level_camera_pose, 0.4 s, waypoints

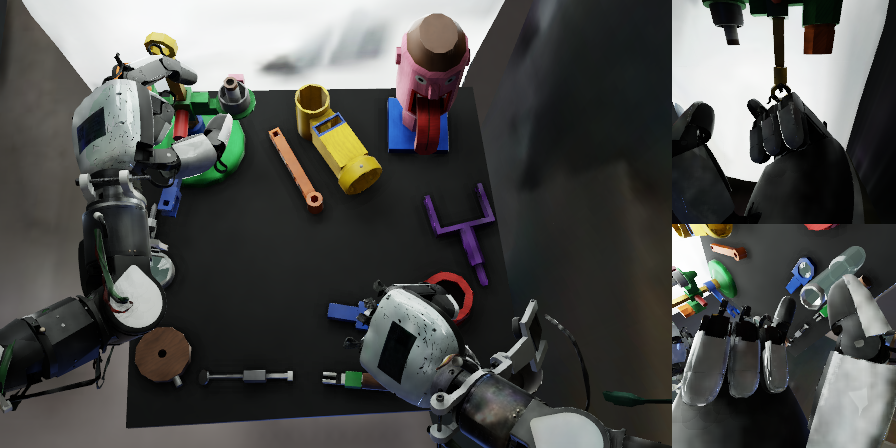R 104 733 162, 1 100 -1, 84 -2 -54, 41, tips 42 99 62, 44 33 69, 24 70 -1, 38 69 -17, 50 68 -32. L -139 627 394, 76 18 62, -58 -24 78, 42, tips 22 -101 77, 22 -31 79, 20 -72 15, 37 -71 4, 53 -69 -8. Camera 854, 0 93 37, 100 0 0
R526683291501600499584498446041t500500500i500500500m500500500r500500500l500500500 L465657349576518562442476578042t500500500i500500500m500500500r500500500l500500500

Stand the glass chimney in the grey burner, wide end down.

R526687291502600499584498446037t500501500 L466657348576518562442476578049
